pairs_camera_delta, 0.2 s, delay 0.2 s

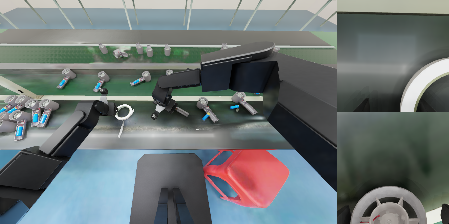R -12 -33 568, 9 22 97, -84 -51 20, 79. L -329 -9 561, -3 6 100, 100 -1 3, 43. Base. Camera 511, 1 -48 -88

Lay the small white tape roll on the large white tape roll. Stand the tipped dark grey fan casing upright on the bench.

R: position x=+0 y=+4 z=+1 rotation rx=-0.5 ry=+0.2 rz=+0.0 grip=-36 | L: position x=+8 y=+2 z=+2 rotation rx=-0.3 ry=+1.0 rz=+0.1 grip=-43 | base forward=+0 left=+0 turn_left=+0.0
